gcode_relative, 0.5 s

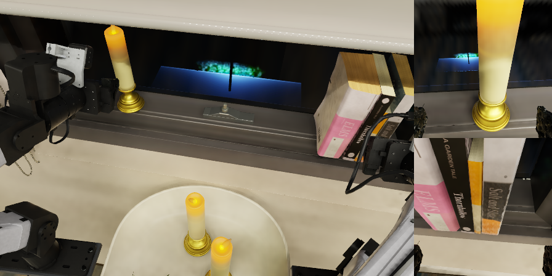R 192 -354 229, 83 1 -55, -1 -100 -4, 94. L 303 245 247, 94 -12 -31, -13 -99 -2, 88. Camera -217 -57 683, 66 8 -75, 12 -99 0

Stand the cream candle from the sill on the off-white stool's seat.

T2 G91 G1 X10.8 Y-2.7 Z-1.5 A0.0 B0.2 C0.0 S87.0
